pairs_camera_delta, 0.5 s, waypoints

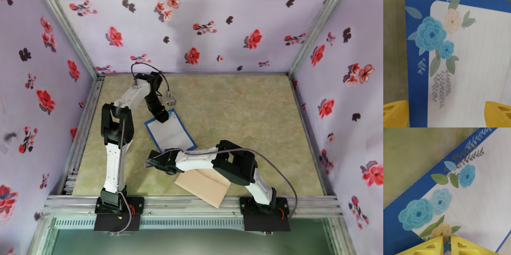R -83 130 995, -3 -14 99, -6 -99 -15, 3. L -151 -52 1044, 21 58 79, 56 59 -58, 55. Camera 937, -1 -50 -86

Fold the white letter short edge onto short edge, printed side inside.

R: position x=+13 y=+22 z=-28 rotation rx=-2.3 ry=-0.2 rz=-0.3 grip=-1 | L: position x=+84 y=+70 z=-94 rotation rx=+1.3 ry=+8.1 rz=-6.0 grip=-3
